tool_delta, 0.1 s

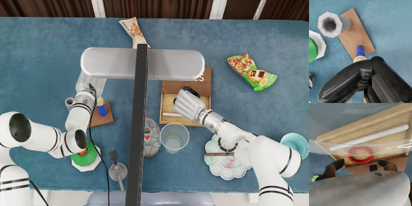R 131 1163 528, 21 87 46, -91 0 42, 75, tips -1 85 134, -11 150 147, -18 70 92, -34 75 80, -51 77 69. L -188 1050 505, 3 100 1, 24 -1 97, 41, tips -1 94 123, 16 130 147, 20 69 88, 37 74 78, 53 77 69. Camera 1209, 0 91 42, 100 0 0

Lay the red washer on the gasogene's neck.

R502501501500500500507t500500500i500500500 L500500500500500500507t500501499i500500500
